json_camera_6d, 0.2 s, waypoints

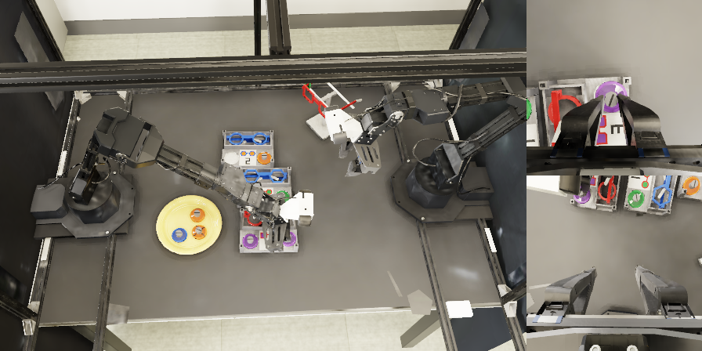R 198 -29 1125, -34 54 77, -15 -84 52, 50. L 64 158 1223, 42 50 76, -4 84 -54, 16. Camera 1175, 0 -52 -86
{"right": {"position": [0.198, -0.029, 1.125], "rotation": [-0.926, -0.061, -0.372, -0.153, -0.840, 0.520], "gripper": 0.050}, "left": {"position": [0.064, 0.158, 1.223], "rotation": [0.907, -0.195, -0.374, -0.040, 0.843, -0.536], "gripper": 0.016}}

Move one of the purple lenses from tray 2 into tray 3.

{"right": {"position": [0.198, -0.029, 1.125], "rotation": [-0.927, -0.060, -0.371, -0.154, -0.841, 0.519], "gripper": 0.051}, "left": {"position": [0.057, 0.166, 1.240], "rotation": [0.917, -0.180, -0.355, -0.041, 0.846, -0.532], "gripper": 0.000}}
